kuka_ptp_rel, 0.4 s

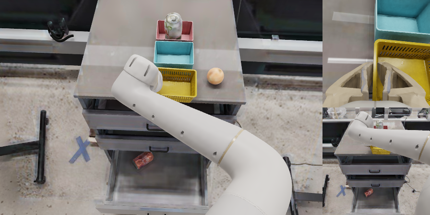R joints 18 17 33 79 -44 71 56, 679 14 902, 60 -13 -79, -3 -99 14, 3. Camera 144 -20 1627, 51 1 -86, 2 -100 0

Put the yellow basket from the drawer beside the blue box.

GRIP(0.0)
